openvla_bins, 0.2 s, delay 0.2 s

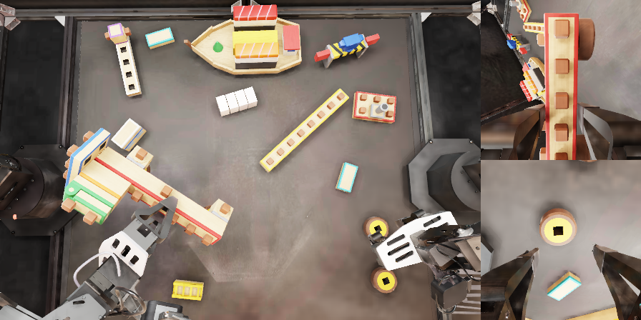R 302 149 612, -3 14 99, -91 41 -9, 58. L -113 76 464, 48 -48 73, -50 53 68, 31. Camera 697, 0 -13 -99

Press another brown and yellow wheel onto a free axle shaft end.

128 128 128 128 128 127 255 127 125 128 148 114 141 0
